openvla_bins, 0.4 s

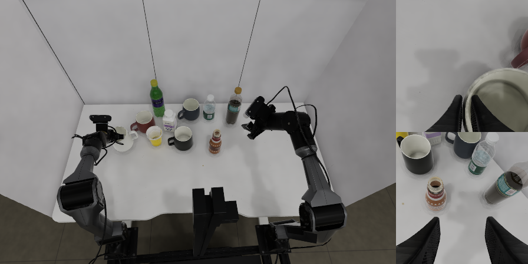R 188 -39 877, -43 -3 90, 60 -76 26, 42. L -389 11 1046, -12 -9 99, 99 0 13, 8. Camera 1010, 2 -53 -85

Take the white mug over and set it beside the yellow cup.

128 128 128 128 128 128 107 128 133 135 127 127 129 0
